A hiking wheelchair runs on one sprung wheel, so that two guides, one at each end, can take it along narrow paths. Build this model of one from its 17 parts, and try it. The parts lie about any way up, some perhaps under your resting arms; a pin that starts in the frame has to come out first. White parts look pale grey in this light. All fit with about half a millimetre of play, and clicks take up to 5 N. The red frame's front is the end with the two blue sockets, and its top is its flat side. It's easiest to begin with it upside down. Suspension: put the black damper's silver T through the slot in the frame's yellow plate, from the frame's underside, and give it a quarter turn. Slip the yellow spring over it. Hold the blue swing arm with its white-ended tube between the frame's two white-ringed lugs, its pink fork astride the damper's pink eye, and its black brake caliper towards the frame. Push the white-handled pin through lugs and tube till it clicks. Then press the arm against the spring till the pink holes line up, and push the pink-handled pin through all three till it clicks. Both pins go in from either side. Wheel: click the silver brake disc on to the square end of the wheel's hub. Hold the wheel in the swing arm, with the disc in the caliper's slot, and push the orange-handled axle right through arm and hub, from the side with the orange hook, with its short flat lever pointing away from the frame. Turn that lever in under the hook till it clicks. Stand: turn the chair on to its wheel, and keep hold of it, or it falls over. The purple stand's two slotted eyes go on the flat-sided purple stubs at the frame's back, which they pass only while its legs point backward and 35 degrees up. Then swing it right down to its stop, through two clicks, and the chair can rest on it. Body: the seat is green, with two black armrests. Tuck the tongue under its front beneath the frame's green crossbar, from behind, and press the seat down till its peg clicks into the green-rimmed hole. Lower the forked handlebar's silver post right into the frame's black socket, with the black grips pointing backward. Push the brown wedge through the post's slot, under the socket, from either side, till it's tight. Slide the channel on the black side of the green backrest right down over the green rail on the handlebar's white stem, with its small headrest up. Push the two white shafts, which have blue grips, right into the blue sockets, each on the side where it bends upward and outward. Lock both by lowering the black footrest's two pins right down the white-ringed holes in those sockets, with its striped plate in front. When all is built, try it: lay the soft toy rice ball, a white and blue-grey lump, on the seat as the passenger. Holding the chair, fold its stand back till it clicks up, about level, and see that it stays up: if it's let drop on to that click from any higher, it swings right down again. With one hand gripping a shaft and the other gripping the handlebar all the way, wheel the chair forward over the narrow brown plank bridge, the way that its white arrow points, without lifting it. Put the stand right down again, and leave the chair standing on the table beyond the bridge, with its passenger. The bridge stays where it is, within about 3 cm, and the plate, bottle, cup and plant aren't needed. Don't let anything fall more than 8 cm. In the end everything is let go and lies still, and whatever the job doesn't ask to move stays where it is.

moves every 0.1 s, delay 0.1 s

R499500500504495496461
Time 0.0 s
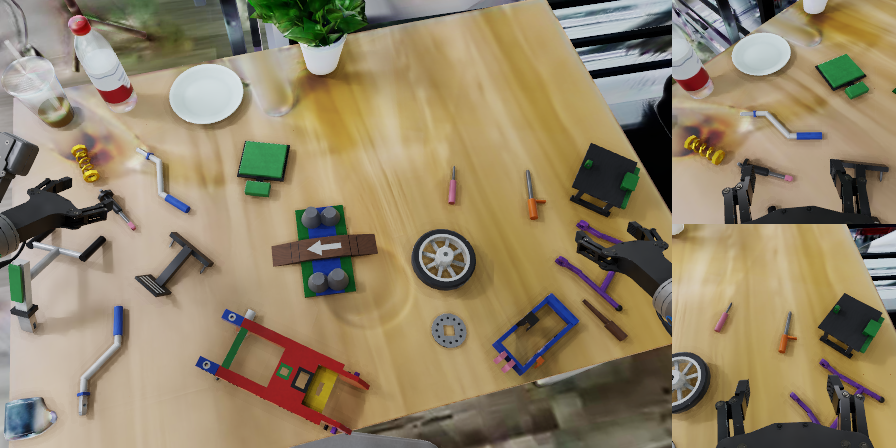C564 R598672330487557581599499517073e583664206 L409677350537560571588502453072e407658230

R497500499509490493461
R493504495513485489474
R488506493516482485493
R481509490517482484500
R476510489517482485500
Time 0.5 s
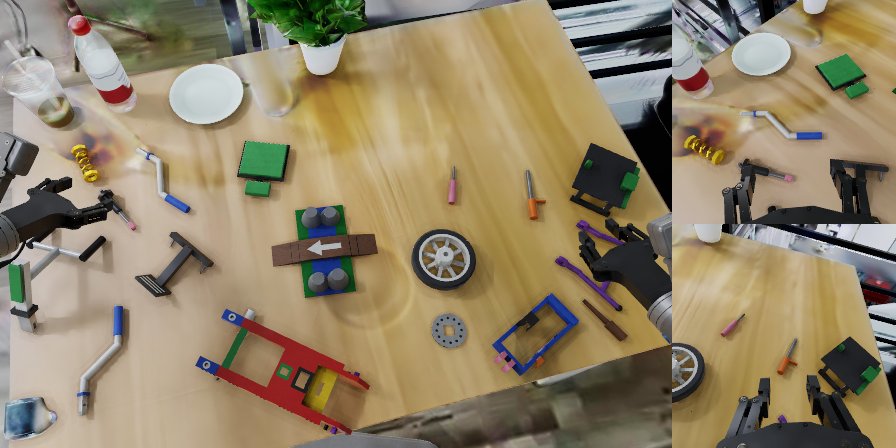C564 R593671330477543587590476535035e583663199 L409677350537560571588502453072e407658230

R470511488517481485500
R467511487518481485500
R462511486518481485500
R460512486518482485500
R457511485519482485500
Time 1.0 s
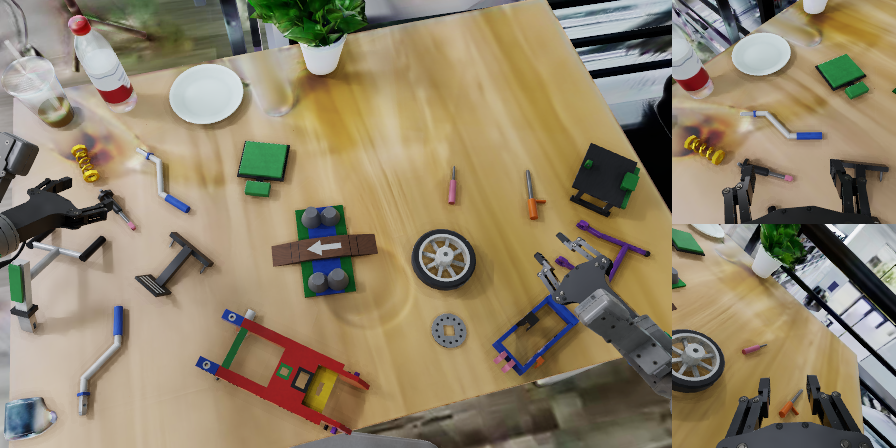C564 R575674324454520586558433547035e583660191 L409677350537560571588502453072e407658230

R456511484519481485500
R454510484519481486500
R453509486519482486500
R452508486519482486500
R452506486519481486500
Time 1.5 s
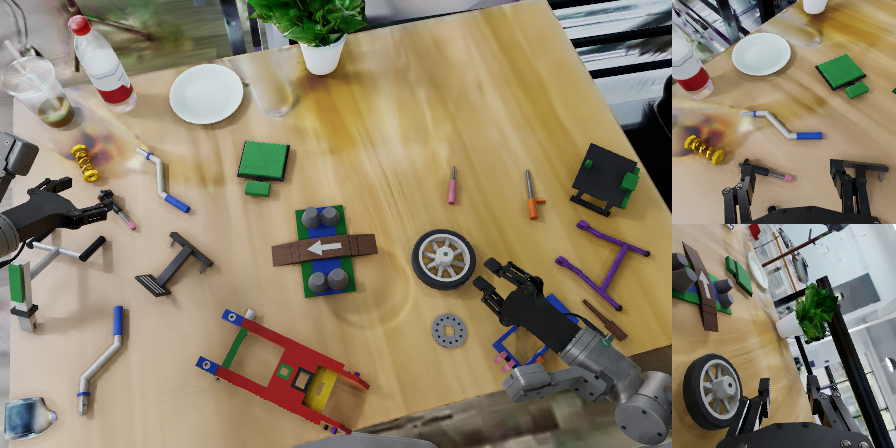C564 R551680316430510571517406531035e582662194 L409677350537560571588502453072e407658230

R453505486519481485500e503503514
R453504487519482485500e517498512
R452508484518481484500
R452506484518480484500
R454505485518480483500e535489524
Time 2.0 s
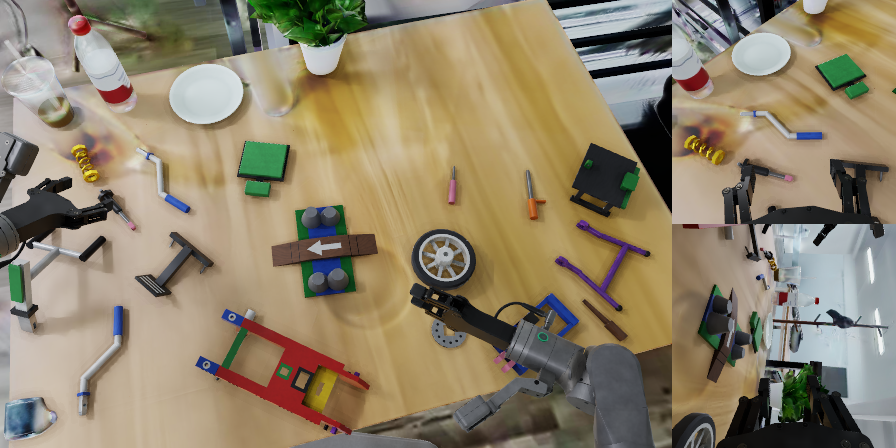C564 R526685309413515547481402498035e584663201 L409677350537560571588502453072e407658230

R455505485519480482500e535488528
R457507483518480480500
R458504485517481481500
R461503487517481480500e510494537
R463503488517481480500e508492541
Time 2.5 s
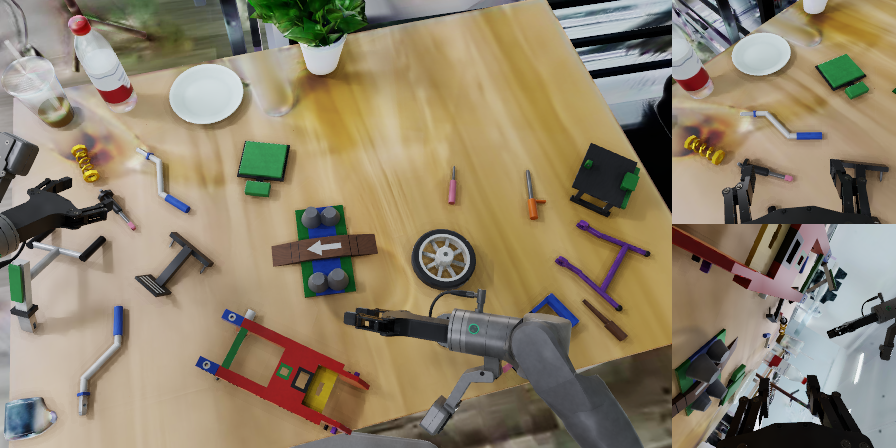C564 R504689302410538524456421458035e594660215 L409677350537560571588502453072e407658230

R467504489517481478500
R469503489515482478500
R470499492515483479500
R473499493515483478500e485489551
R478499494515484476500e483483555
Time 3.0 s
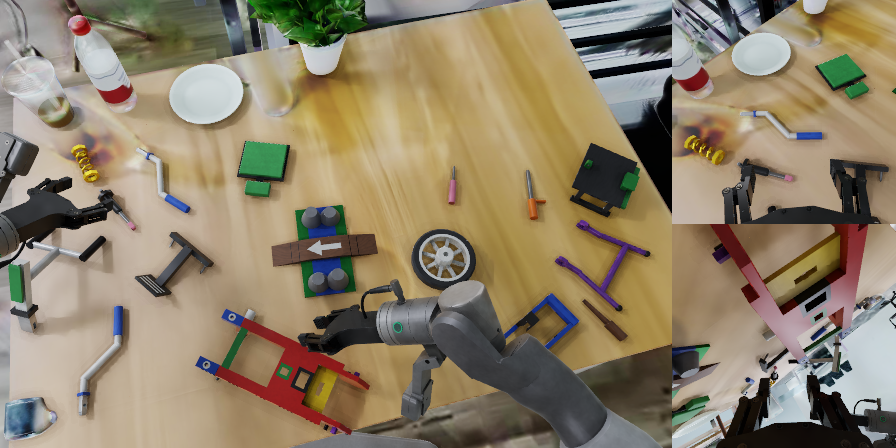C564 R489693298428568511448457426035e592656236 L409677350537560571588502453072e407658230

R483500496515484475500
R486497497512486478500
R495499502512488478500e483449564
R499500504510492483500
R500499505508494488500
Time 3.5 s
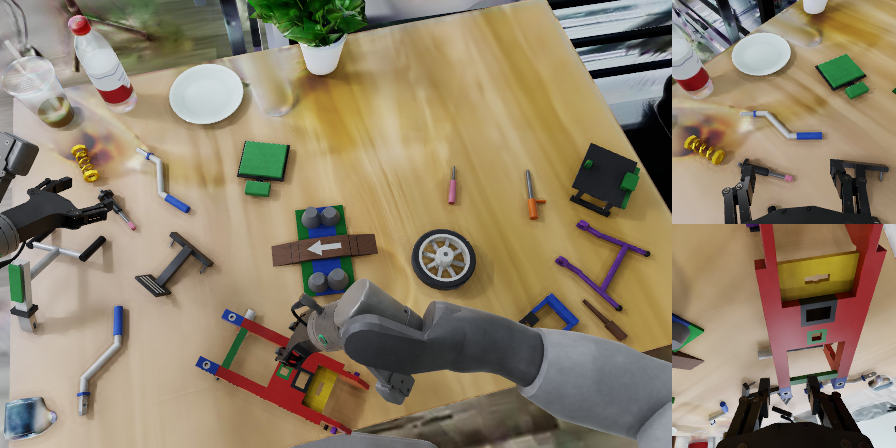C564 R483694295458590513457493410035e585641265 L409677350537560571588502453072e407658230

R500500501503497494500e492483515
R500499503e498490508
R501500503
hold
hold
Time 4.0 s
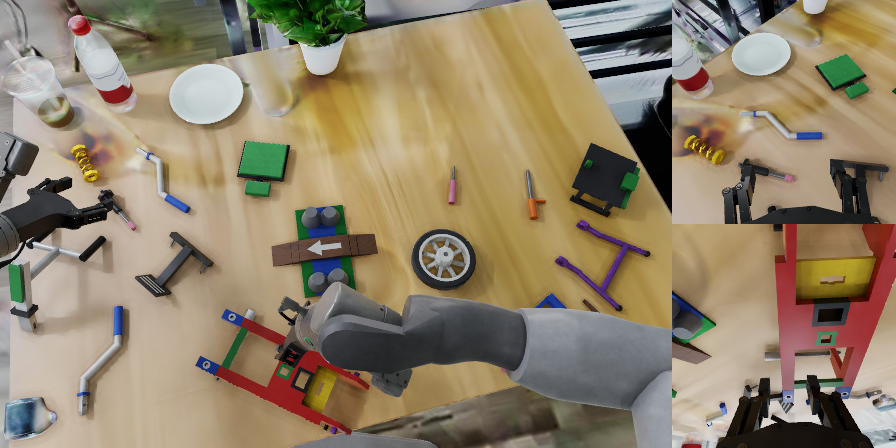C564 R483694296465592515460500408035e582634272 L409677350537560571588502453072e407658230

hold
R497508501
R494515502
R493519500e494489509
R494519500e493484512
R496518504
R495518503
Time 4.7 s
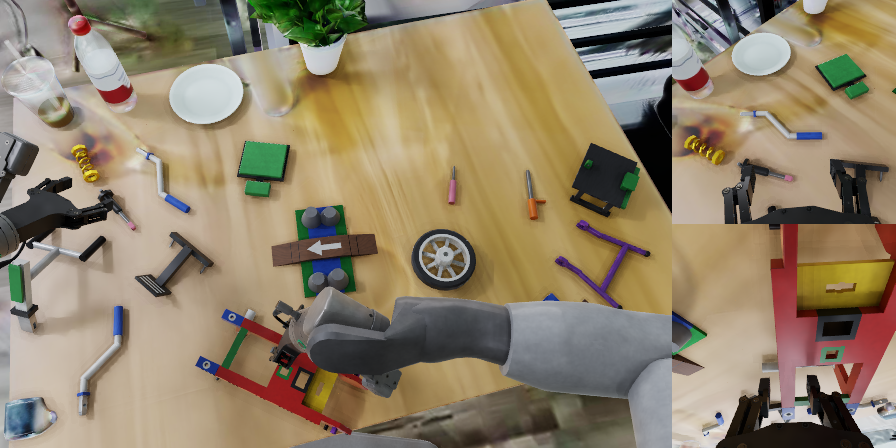C564 R480701297465592515460500409035e580631275 L409677350537560571588502453072e407658230

R496513500e492490508
R497508499e494486509
R500502502501499499465
R500500500501499499465
R500500499500500500479
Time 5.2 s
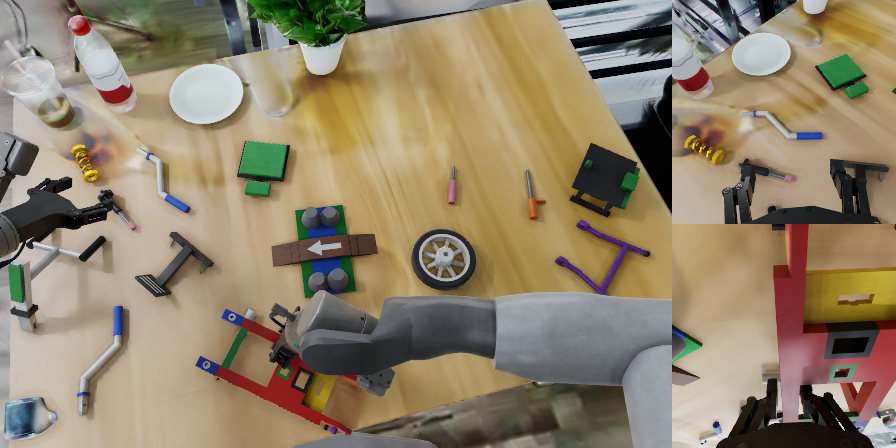C564 R479706298465593515460500408018e577627277 L409677350537560571588502453072e407658230

R499500499500500500485
R499500499500500500485
R499500499500500500484
R499496499
R500494499
R499485500
R499478501e501479509
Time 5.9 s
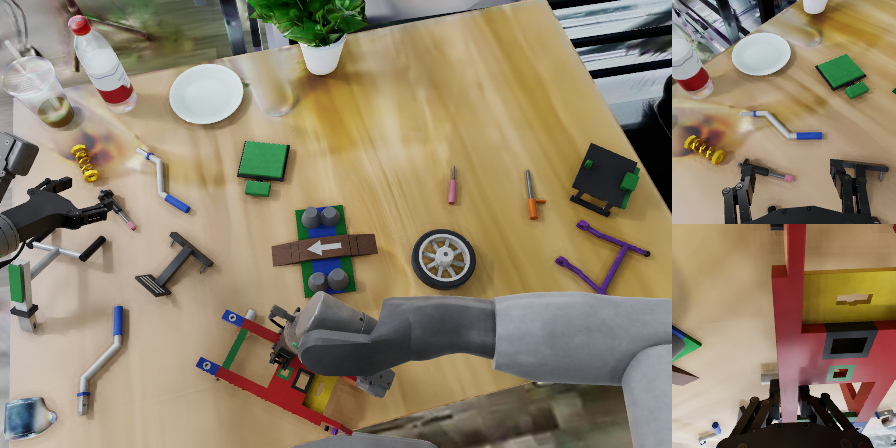C564 R479705297466593515460500408016e577626277 L409677350537560571588502453072e407658230

R498473502e501473511
R500472504
R499483502
R499492502
R500498501
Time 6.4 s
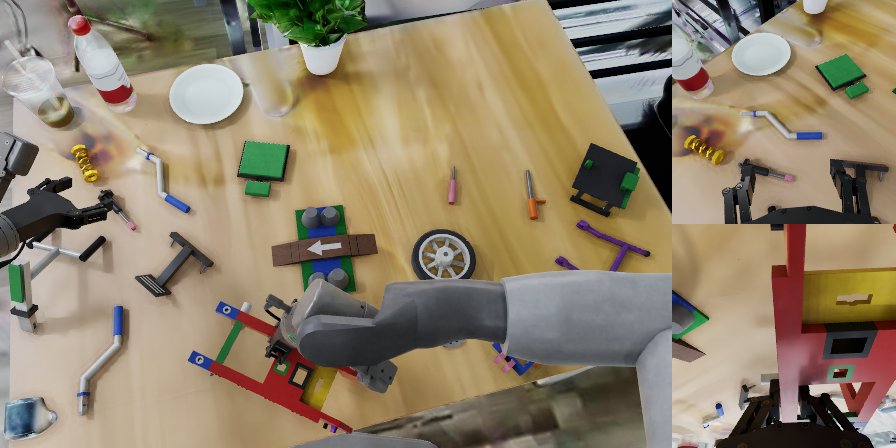C564 R478695298466593515460500408016e578619280 L409677350537560571588502453072e407658230

R500498501
R500498501
R499498500
R499498500
R499498500e500495502
R499498500
R499498500
R499498499
R498498499
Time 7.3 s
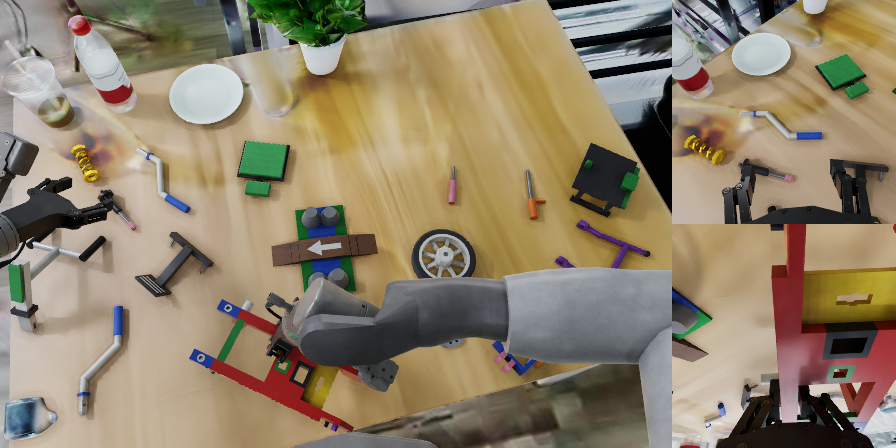C564 R479695298466593516460501408016e579618280 L409677350537560571588502453072e407658230

R499499499
hold
R499498500498502504490
R500498500496505509490
R505498504494509514490 L512499497499503496461
R507498505493510517490e536508484 L524497493499505492461
R512498509492511517490e538507481 L539500491497507486474e497498497
R515498511492511517490 L551503490495510482493e496498498
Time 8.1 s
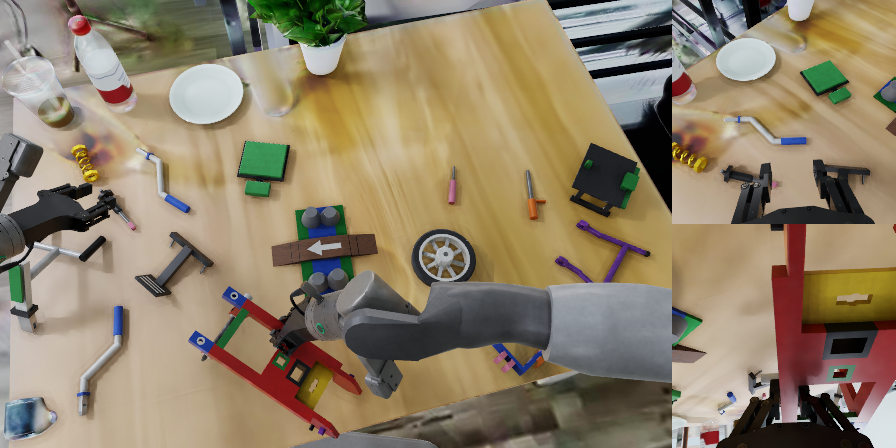C564 R480694300448584513451483415016e590621275 L416676348546557568585493448038e408658230

R518496515492512517490 L551508487493510483500
R520496515492512517490 L552506487492509481500
R522495518492512518490 L554504485491509480500
R524496520492511518490 L553503484490509479500e501500500
R526496523493512517490 L553501482489508478500e500500499
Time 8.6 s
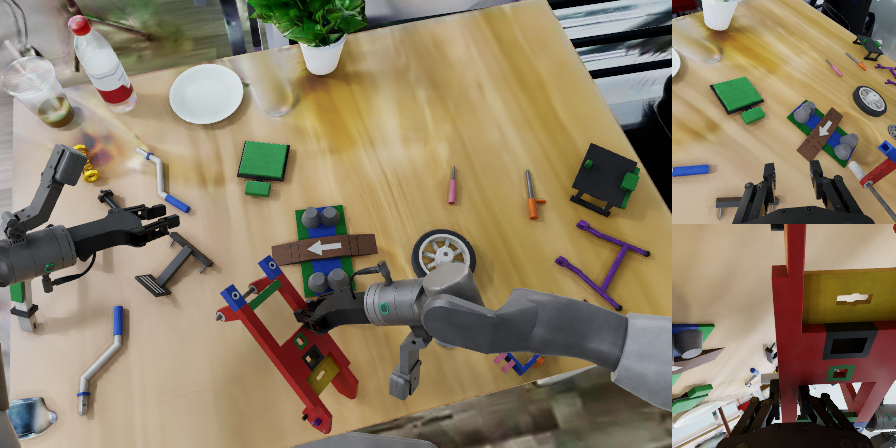C564 R488692307425564516446454429016e606624262 L444677340575544550566457439034e410660230

R527497522492512517490 L549505479487507480500
R526496521492512517490 L551500479486507477500
R526497523492512517490 L552495480486506475500
R525496521492512517490 L552491482486505476500e515508498
R525497521492512517490 L552489483485505475500e516508498
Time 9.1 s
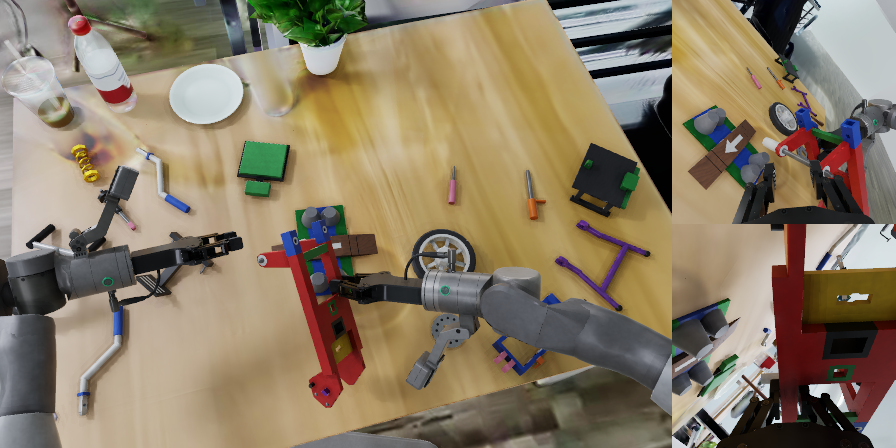C564 R501689317412540526453429448016e613628252 L470675329593518532533421448034e417663230

R522497518492511518490 L551492484484506477500
R521498517493512517490 L553489487484505477500
R518498514492512517490 L548486491487504480500
R515498512492511517490 L542488493489503484500e519505498
R510499509493510515490 L531495497493502490500
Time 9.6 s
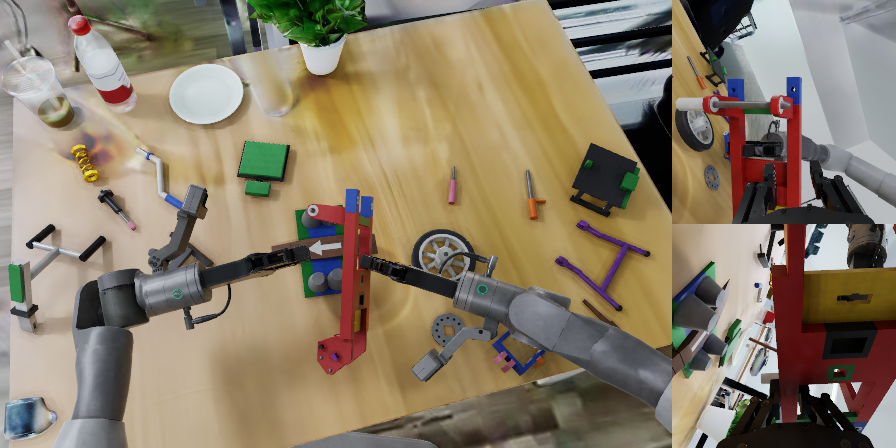C564 R511687325410514541471410467016e614633245 L495668321596488524494404472034e430668229

R505499505494509514490 L524503497496502495500
R502499502496506511490e494515490 L512502500498501497500
R501499501497504508490 L503500500e487497502
R501498501498502505490 L500499501e485497501
L501504498
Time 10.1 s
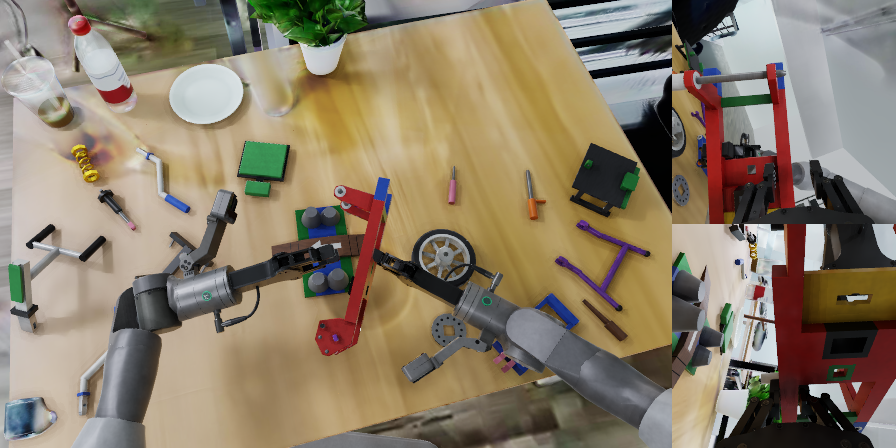C564 R513687327414501551486404477016e611639241 L503668320596481523486404478034e432669229

R500497501 L501501499
R499497501
R499497501
R499497501
R500497501
R500497501
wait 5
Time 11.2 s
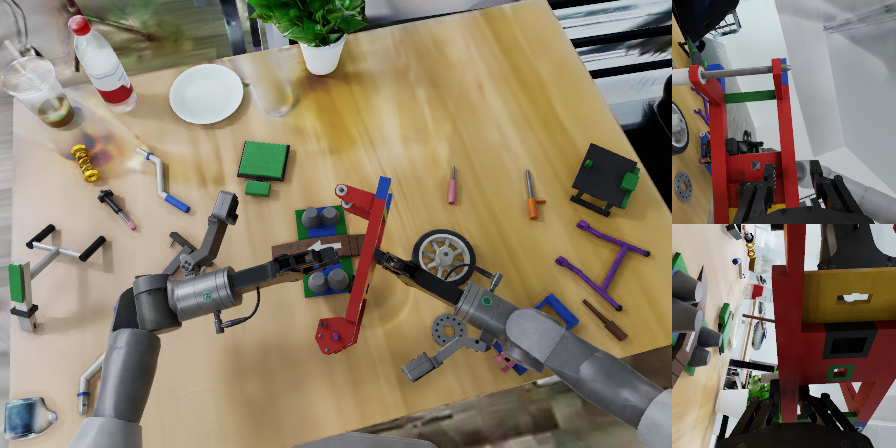C564 R513686327414500551487403477016e611640241 L503668320596482522487403478034e431668229

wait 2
L509498504
L517497506
L518494505
L514496504500500500500e496499505
L512496504e490498505
L511499502
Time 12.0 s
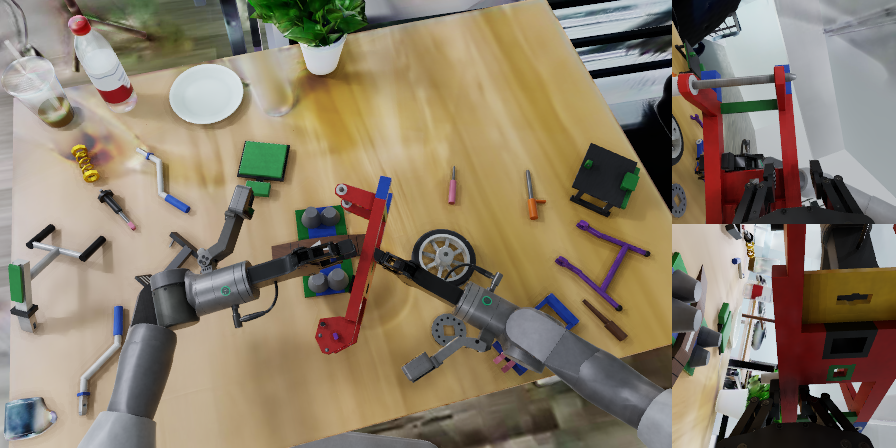C564 R513686327414500551487403477016e611640241 L510667322596482523487403478034e433669231

L509498502
L507497503
L507498503e488496505
L507498502e483495506
L506502500
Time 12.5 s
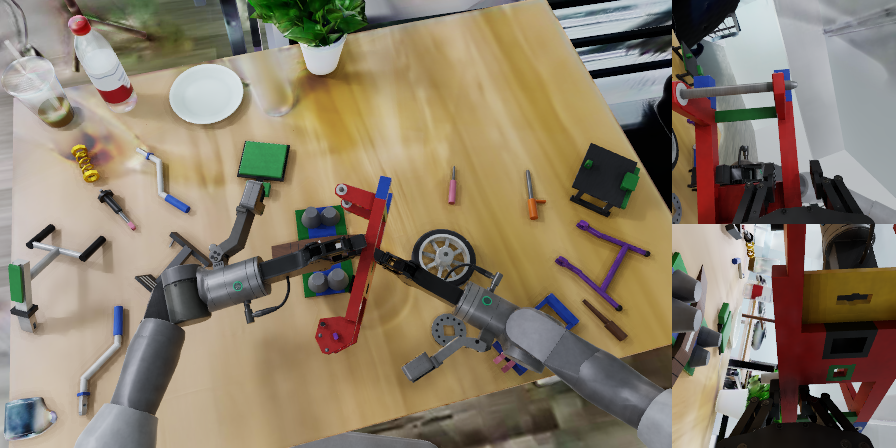C564 R513686327414500551487403477016e611640241 L513666324596482523487403478034e431668233

L505499501
L503498502500500500466
L502498501500500500466e494498502
L501498500500500500479e493498501
L500500500500500500484
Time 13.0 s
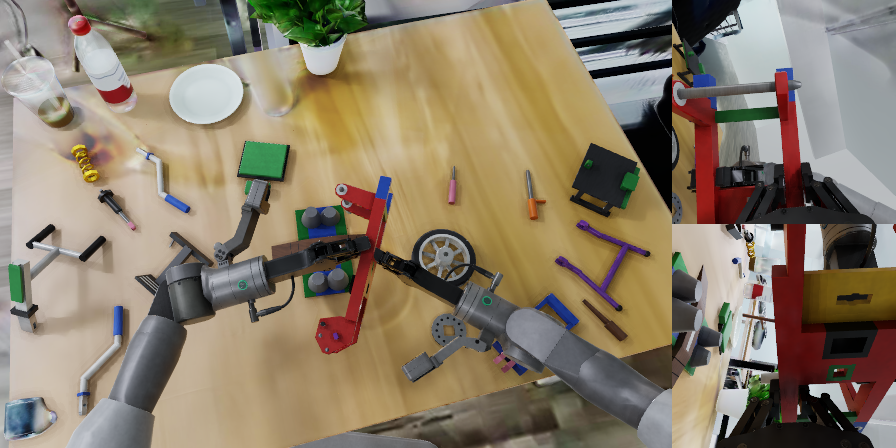C564 R514686327414500551487403478016e611640241 L515667324596483523488403479016e428667235

L500500500500500500484
L500500500500500500484
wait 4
R500500499500500500514
R500500499500500500511
R500500500500500499509
R501503501
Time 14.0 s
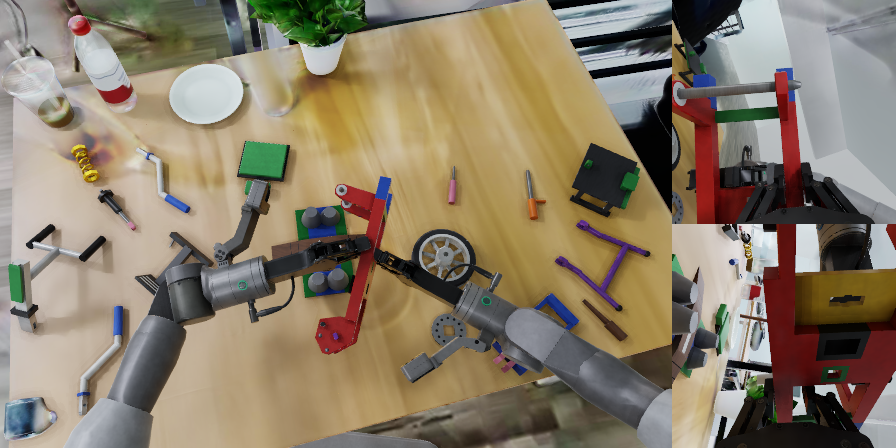C564 R513685327414499551488403477026e611640241 L515667324596483523488403479016e427667235

R502503501
R502503501
R507502500
R512502499
R521501498
R527500498
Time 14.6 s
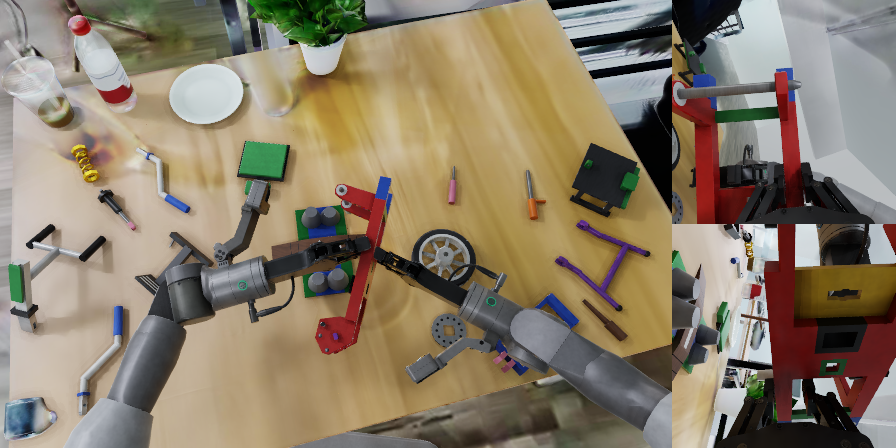C564 R516685326414500551487404477026e612639240 L515667324596483523488403479016e427667235

R527501498
R524501498
R515502499
R507503500
R502503500
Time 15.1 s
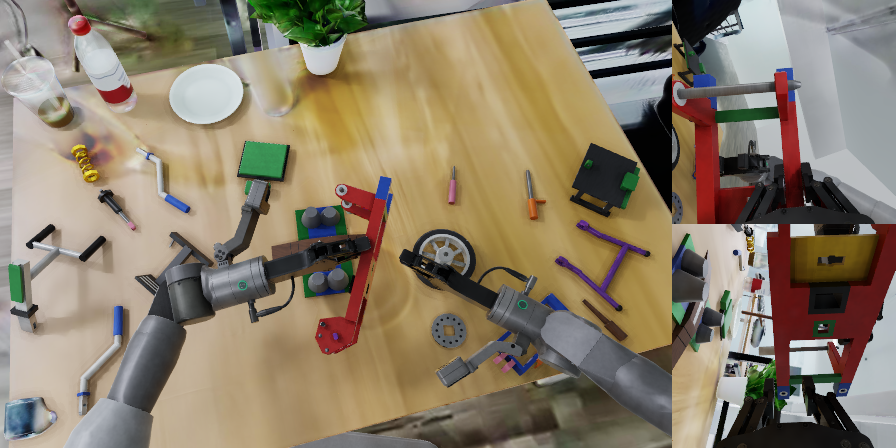C564 R525684325414500551487404477026e616635237 L515667324596483523488403479016e427667235

R502503500
R502503500
R502503500
R502503500
R502503500
R502502500
R502502500
R502502500
R501502500
R501502500
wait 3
L499500500
L498500499
L496500499
L494500498501500501490e482494502
L495500498502500501490e479492505
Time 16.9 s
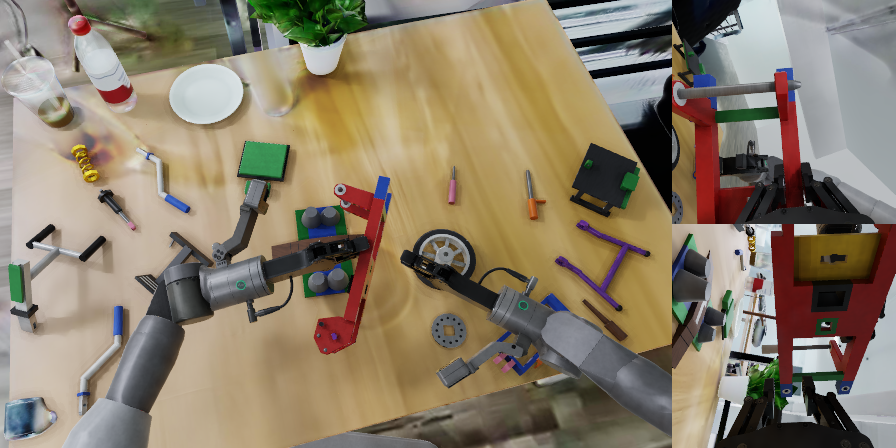C564 R525685325414500551486404477026e617635237 L514666324596483523488403478016e426667235

L498502497503501502490
L499500498503502502490
L498500499503501502490
L497500500503501502490
L497501499502501502490e488494505
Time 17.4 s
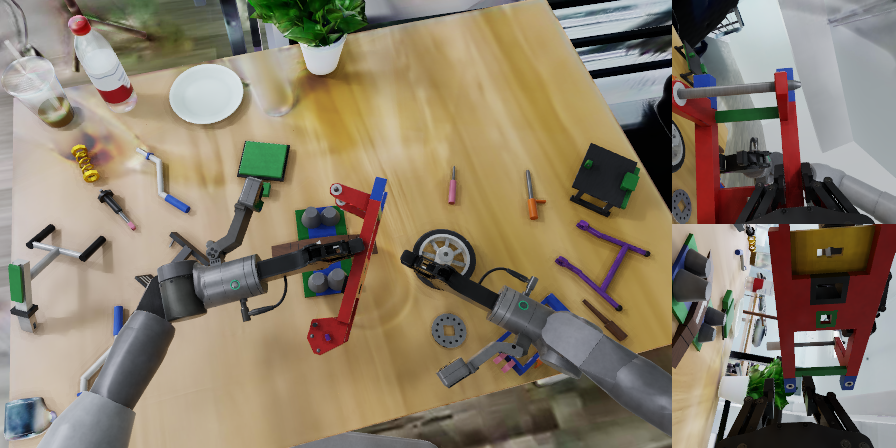C564 R526685325414500551486404477026e617635237 L513666323597484521490404473016e420664237

L497500500503501501490e487493506
L497501498503501502490
L497501499502501502490
L497501499503501501490
L497500499503501501490
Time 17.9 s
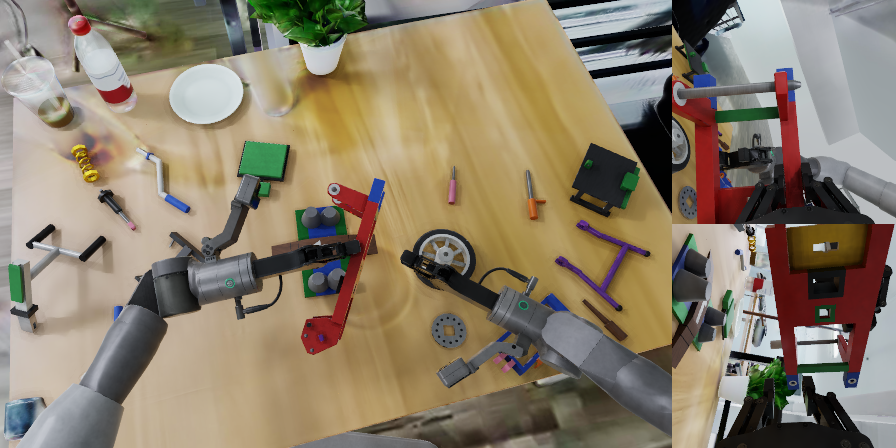C564 R526685325414500551486404477026e617635237 L511666322597486518492405468016e416662239

L497501499503500502490
L497500499503500502490
L497500499503501501490
L497501499503501501490e492495504
L496501500503501502490
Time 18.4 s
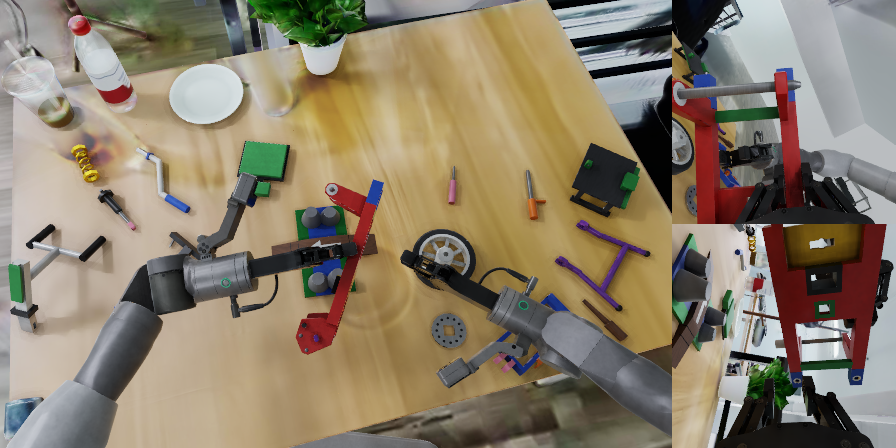C564 R526685325414500551486404477026e617635237 L510666322598487516493407464016e415661240

L496500499502501502490
L496500499503500501490
L497500499503501501490
L497501498503501502490
L496501499503501502490
